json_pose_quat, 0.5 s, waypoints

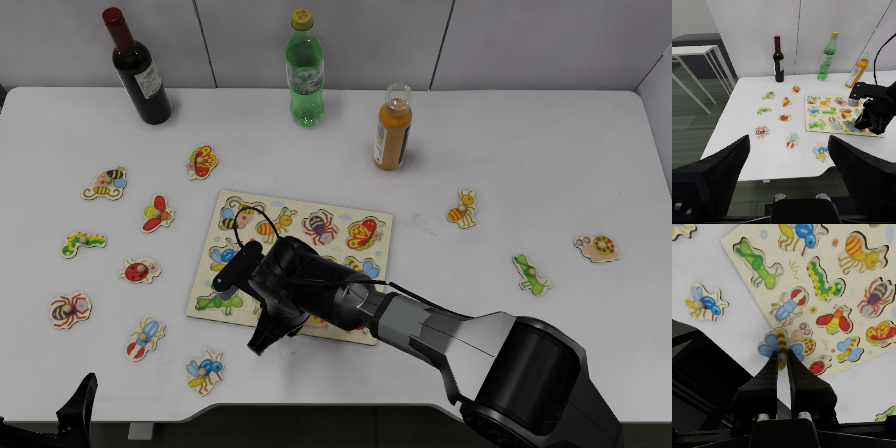R 233 59 76, 6 7 -100, 81 -59 1, 11. L 109 307 238, 84 -2 -54, -3 -100 -2, 99. Camera 9 -3 847, 44 0 -90, 1 -100 1
{"right": {"position": [0.233, 0.059, 0.076], "rotation": [0.017, -0.891, -0.451, -0.042], "gripper": 0.011}, "left": {"position": [0.109, 0.307, 0.238], "rotation": [0.001, -0.876, 0.020, -0.481], "gripper": 0.099}}

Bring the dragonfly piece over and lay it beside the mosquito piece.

{"right": {"position": [0.203, 0.109, 0.057], "rotation": [0.017, -0.863, -0.505, -0.032], "gripper": 0.000}}
